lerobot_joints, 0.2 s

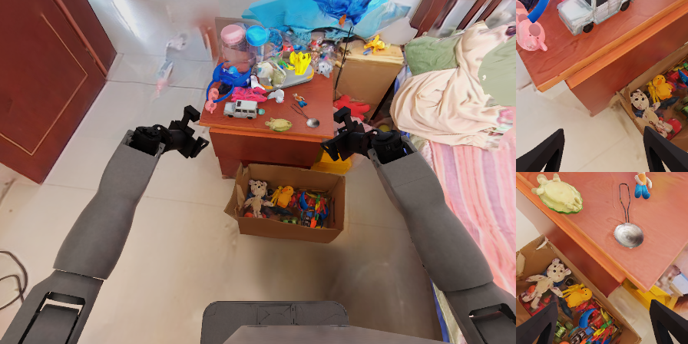R joints -8 -25 16 94 -2 -42 29, 637 -176 582, 62 40 -67, 60 -79 8, 74. L joints 10 32 -15 -87 4 35 38, 650 250 569, 57 -45 -69, -67 -74 -7, 64. Torso joints -520. Base. Camera 161 60 1244, 47 0 -88, 0 -100 0
{"right_j1.pos": -7.7, "right_j2.pos": -24.8, "right_j3.pos": 16.2, "right_j4.pos": 94.4, "right_j5.pos": -2.3, "right_j6.pos": -41.9, "right_j7.pos": 28.7, "right_grip.pos": 83, "left_j1.pos": 10.5, "left_j2.pos": 31.6, "left_j3.pos": -15.1, "left_j4.pos": -87.2, "left_j5.pos": 3.6, "left_j6.pos": 34.9, "left_j7.pos": 38.4, "left_grip.pos": 72, "t1.pos": -520.0, "forward.pos": 0.0, "left.pos": 0.0, "turn_left.pos": 0.0}

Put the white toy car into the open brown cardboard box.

{"right_j1.pos": -11.8, "right_j2.pos": -26.4, "right_j3.pos": 20.2, "right_j4.pos": 91.9, "right_j5.pos": -2.3, "right_j6.pos": -40.2, "right_j7.pos": 34.0, "right_grip.pos": 84, "left_j1.pos": 15.8, "left_j2.pos": 33.5, "left_j3.pos": -19.4, "left_j4.pos": -82.8, "left_j5.pos": 3.4, "left_j6.pos": 31.1, "left_j7.pos": 45.4, "left_grip.pos": 72, "t1.pos": -520.0, "forward.pos": 0.0, "left.pos": 0.0, "turn_left.pos": 0.0}
